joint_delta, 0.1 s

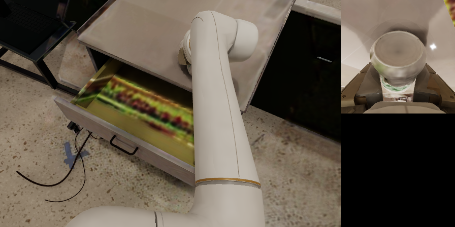R joints 5 34 22 53 1 58 -206, 764 -50 799, 45 36 -82, -71 70 -8, 57. Camera 279 -222 1330, 45 23 -86, 45 -89 0

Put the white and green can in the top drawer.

R499500501500500500500460
